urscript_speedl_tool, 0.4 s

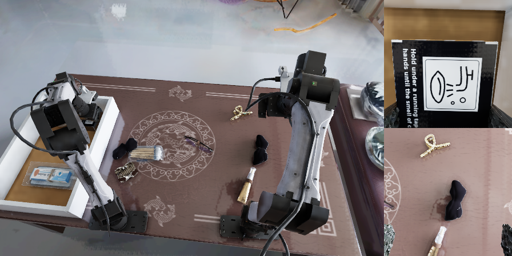R 255 545 427, 4 87 49, 100 0 -7, 94. L -442 791 579, 1 98 22, 100 1 -9, 57. Camera 858, -1 83 55, 100 1 0

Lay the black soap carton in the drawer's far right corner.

speedl(in_tool([0.000, 0.000, 0.000, 0.00, 0.00, 0.00]), a=5) # right
rq_move(0) # right
speedl(in_tool([-0.009, 0.000, 0.033, 0.00, -0.01, 0.00]), a=5) # left
rq_move(115) # left
